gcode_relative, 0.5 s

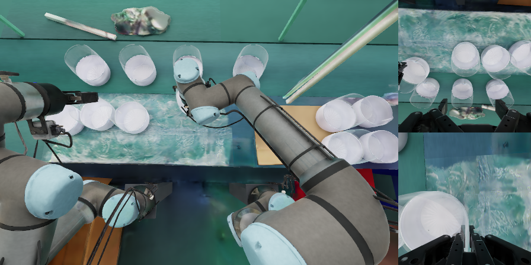R 429 45 163, 0 0 -100, -100 6 0, 9. L 368 368 429, 48 0 -88, 0 100 0, 88. Camera 140 8 910, 23 0 -97, 0 -100 0

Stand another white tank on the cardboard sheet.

T1 G91 G1 X8.2 Y-158.3 Z7.7 A0.1 B0.0 C-24.5 S0.0
